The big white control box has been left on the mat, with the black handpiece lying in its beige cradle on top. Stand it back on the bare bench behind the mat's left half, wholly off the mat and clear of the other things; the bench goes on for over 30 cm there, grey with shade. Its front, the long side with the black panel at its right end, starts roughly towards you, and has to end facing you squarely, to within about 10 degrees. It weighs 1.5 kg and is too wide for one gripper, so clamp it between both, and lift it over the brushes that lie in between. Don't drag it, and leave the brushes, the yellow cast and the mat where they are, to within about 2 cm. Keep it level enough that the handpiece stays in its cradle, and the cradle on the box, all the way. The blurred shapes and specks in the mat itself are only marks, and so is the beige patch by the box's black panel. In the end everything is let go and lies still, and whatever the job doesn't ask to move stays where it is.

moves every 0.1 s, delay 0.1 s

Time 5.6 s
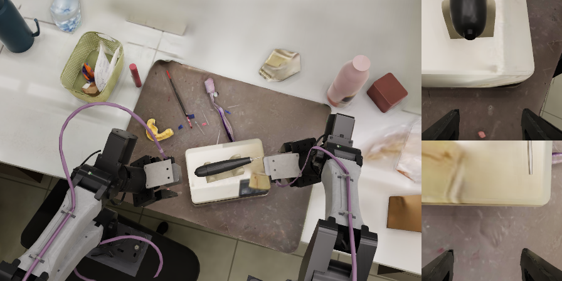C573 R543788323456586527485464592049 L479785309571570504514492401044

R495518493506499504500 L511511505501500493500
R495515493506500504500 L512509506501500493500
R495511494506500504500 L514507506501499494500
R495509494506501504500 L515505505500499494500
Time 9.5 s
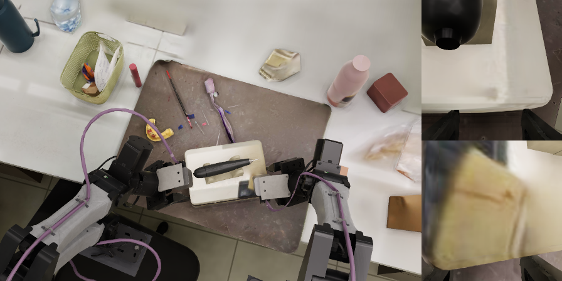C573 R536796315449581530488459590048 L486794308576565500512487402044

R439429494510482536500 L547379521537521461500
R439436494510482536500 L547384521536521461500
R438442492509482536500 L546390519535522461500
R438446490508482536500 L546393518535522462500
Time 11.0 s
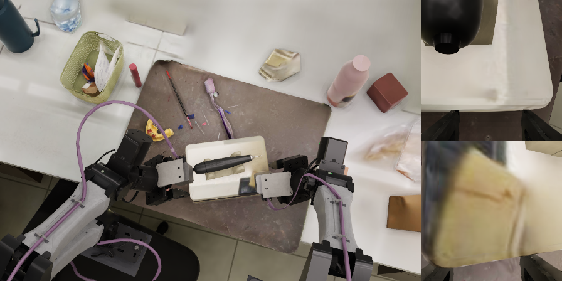C573 R537789315450580533490456590048 L487787309575566500509489401044

R443449483510488539500 L551394506532539455500
R443447484512488539500 L552396506531540454500
R445446486514489539500 L553399506529540454500
R446446487516489538500 L553403505526539454500
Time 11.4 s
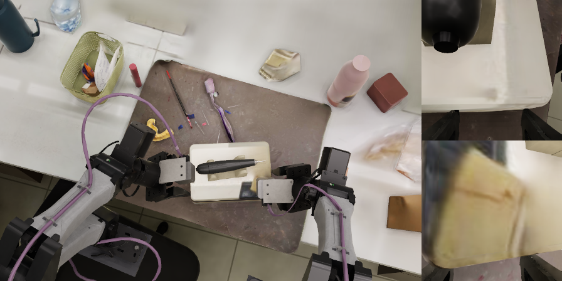C573 R538790312451579536498458591048 L487787310574567492501488401044

R446447489517489537500 L553408504523538455500
R447446490518488536500 L553413504520537456500
R448446492519488534500 L553418504518535457500
R449446494520487533500 L554421503516534457500
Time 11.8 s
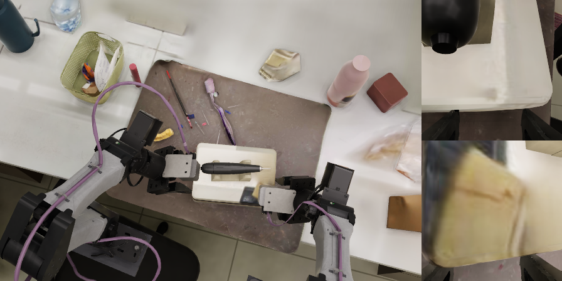C573 R540790306455578543512458590048 L489786311569570482486488402044

R450446495521487532500 L554424501513532457500
R451446497522486530500 L555427499511531458500
R452445500524485529500 L555429498509530459500
R453444504527484527500 L556430496507529459500
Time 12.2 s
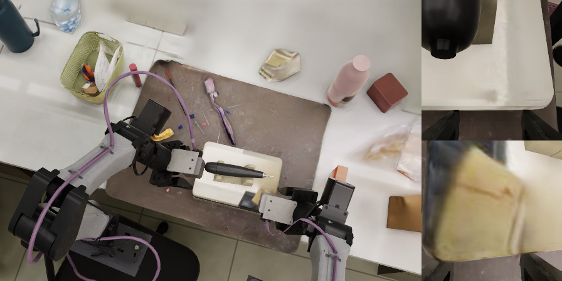C573 R540790301458577548524458588048 L491787313565572474474489404044

R453444508529482525500 L557432497507527458500
R453443512531479524500 L558435498507525456500
R453447515531476523500 L555442493504522456500
R452450516531474523500 L552449488501520456500
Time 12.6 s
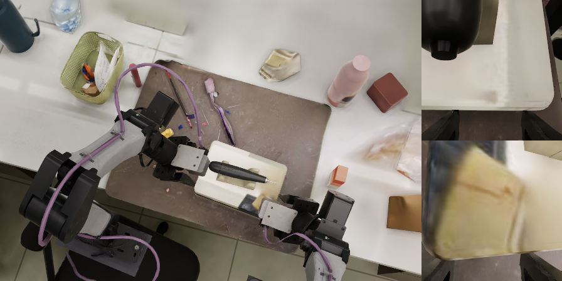C573 R540791297461575553533458584048 L493787315561572468465489407044

R451452518531472522500 L551450487500518456500
R451453519532471522500 L550451486499516456500
R451453520531471521500 L549449486498516456500
R450452520532470521500 L550448486498516457500
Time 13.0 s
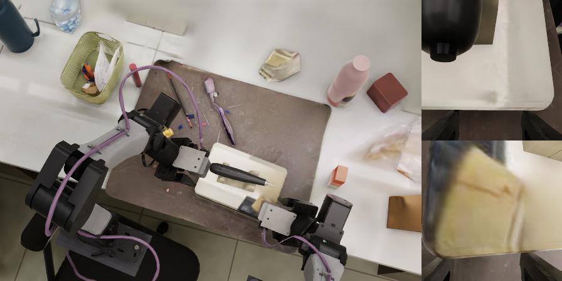C573 R540795296461575554534458584048 L493792315561572467463489408044

R451452519530471522500 L549447487498516458500
R451453518529471522500 L549447487498515458500
R452455516526473522500 L548448487498515460500
R452458513524474521500 L546450487498514462500
